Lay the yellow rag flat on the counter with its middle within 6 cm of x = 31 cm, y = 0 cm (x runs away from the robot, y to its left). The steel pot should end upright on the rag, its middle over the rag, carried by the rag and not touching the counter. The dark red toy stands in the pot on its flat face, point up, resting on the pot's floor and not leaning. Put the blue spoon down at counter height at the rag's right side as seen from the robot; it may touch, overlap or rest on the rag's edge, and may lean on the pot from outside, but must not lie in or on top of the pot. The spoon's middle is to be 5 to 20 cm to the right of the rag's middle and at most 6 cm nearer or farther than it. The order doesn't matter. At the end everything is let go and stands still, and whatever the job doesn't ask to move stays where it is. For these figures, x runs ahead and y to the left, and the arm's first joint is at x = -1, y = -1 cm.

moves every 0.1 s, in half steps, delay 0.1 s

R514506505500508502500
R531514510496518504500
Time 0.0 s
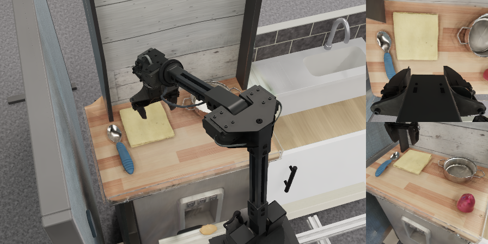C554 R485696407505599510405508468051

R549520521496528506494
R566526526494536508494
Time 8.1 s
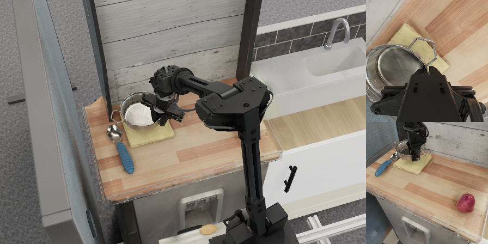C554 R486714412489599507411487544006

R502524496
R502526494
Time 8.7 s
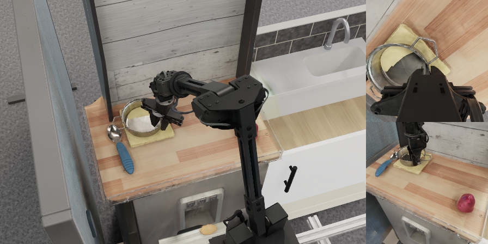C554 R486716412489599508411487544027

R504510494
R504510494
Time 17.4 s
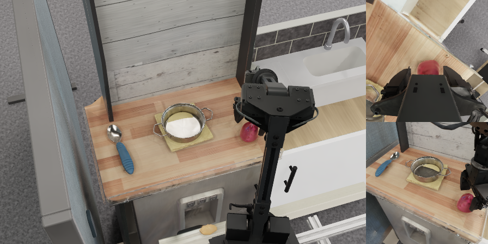C554 R538717410501600502420499560050

R496522492498500500478
R496512492498500500478
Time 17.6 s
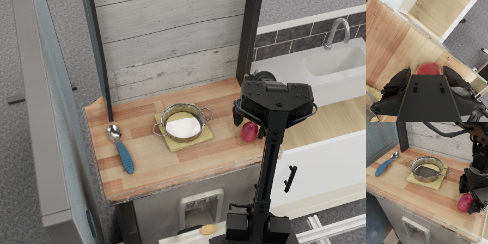C554 R538720410501600502420499560040

R496506494500500500487
R496506496500500502490
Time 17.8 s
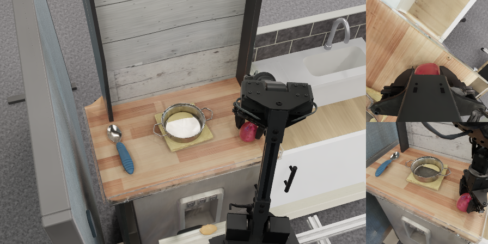C554 R538720410501600502420499560039

R496506494500500502490
R498504494500500500490
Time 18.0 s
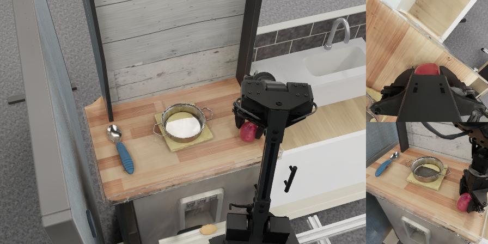C554 R538720410501600502420499560039

R498480496
R498454496
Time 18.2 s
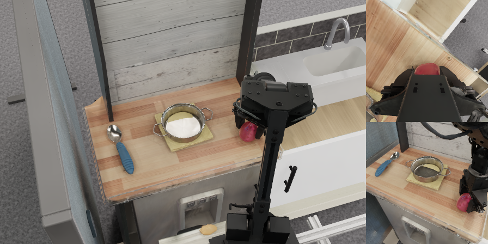C554 R538719410501600502420499560039

R498430496
R498408504
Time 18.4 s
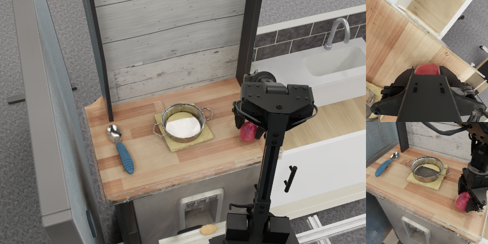C554 R537713407500600498420501560039

R500438506
R503470512506500500490
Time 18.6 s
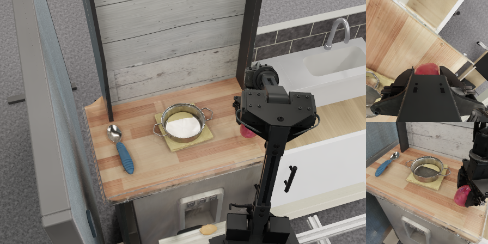C554 R537708407500600500420500560039

R502490506
R500492504
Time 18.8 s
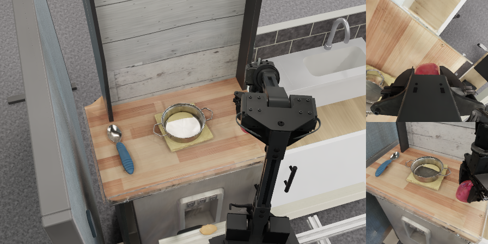C554 R537708407500600500420500560039

R500492504
R500494506
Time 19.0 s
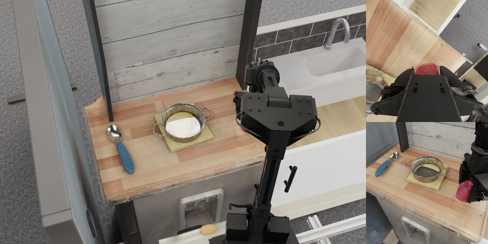C554 R537707408500600500420500560039

R500494504
hold
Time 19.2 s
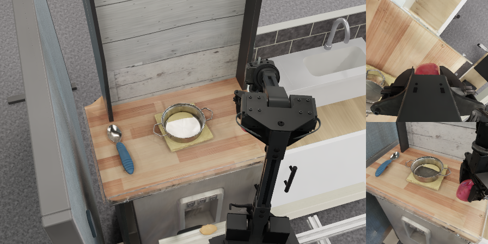C554 R537707408500600500420500560039

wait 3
R474498504
R450498507
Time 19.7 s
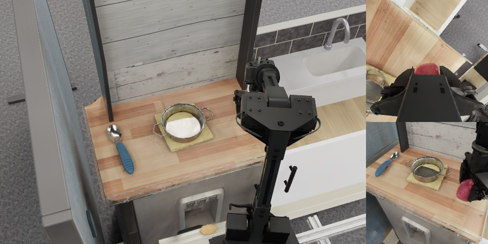C554 R534707408500600500421500562039

R430496508
R422496507
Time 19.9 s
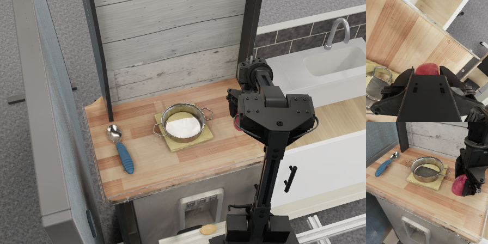C554 R528706409499600500421499562039

R422498505
R422500505
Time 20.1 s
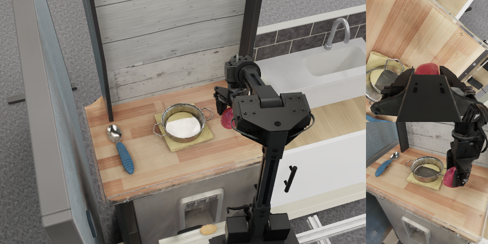C554 R520705410499600501421499562039

R420500505
R422502507
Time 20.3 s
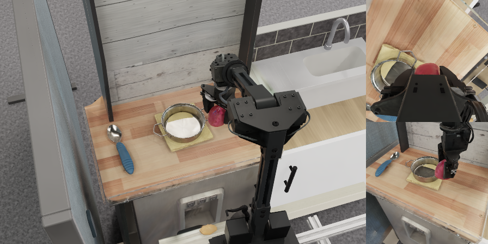C554 R515704411499600502421498562039

R422510505
R426518502
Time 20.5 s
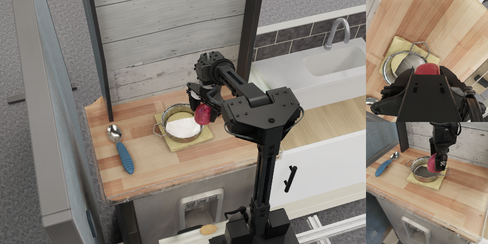C554 R508704411499600502421498562039

R440518502
R466530502
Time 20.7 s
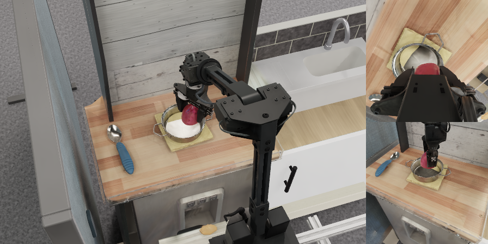C554 R501706411499600501420499560039

R484540499
R494542498
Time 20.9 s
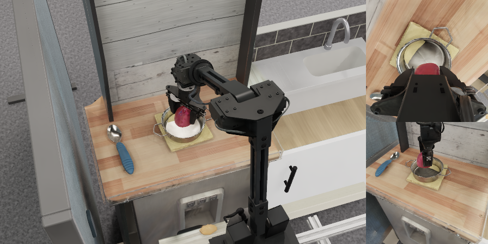C554 R499709412499600502420498560039

R496536498
R498530496
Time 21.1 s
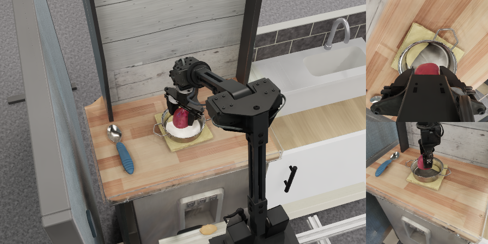C554 R499711413499600502420498560039

R500528496
R502526496
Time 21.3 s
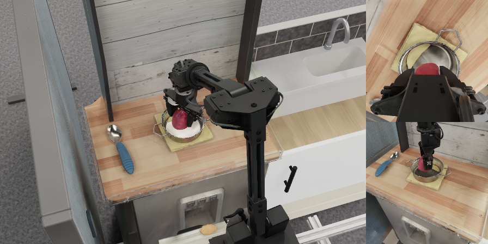C554 R498713413498600503420497560039

R502526494
R502524494
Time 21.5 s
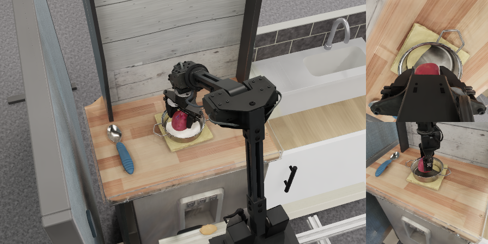C554 R498714413499600503420497560039

R504526494
R502522492
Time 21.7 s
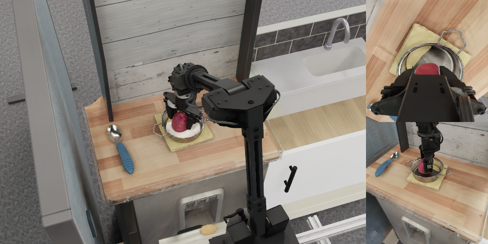C554 R498716414499600503420497560039

R502514492498500498514
R504510494498500498510
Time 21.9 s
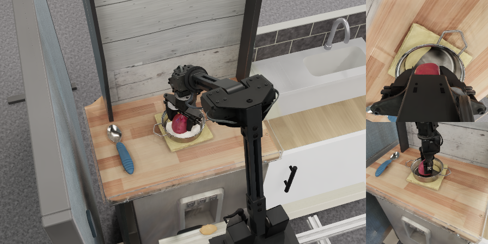C554 R498716413499600502420498560044

R502508494498500498506
R502508494
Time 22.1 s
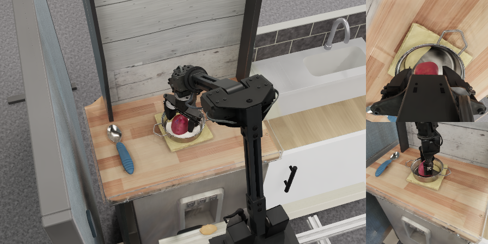C554 R498716413499600502420498560048

R502508494
R502508496
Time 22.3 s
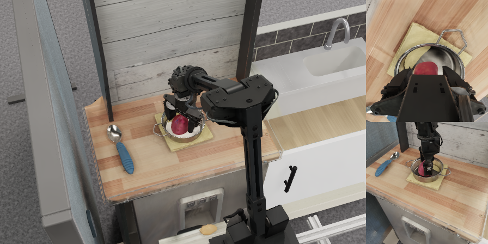C554 R499717413499600502420498560048

R502506496
hold
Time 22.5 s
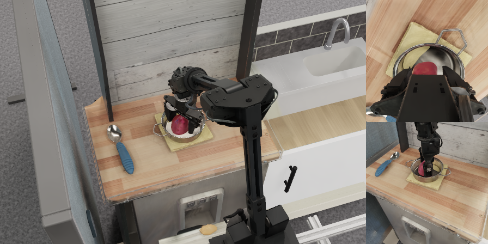C554 R499717413499600501420499560048

hold
hold
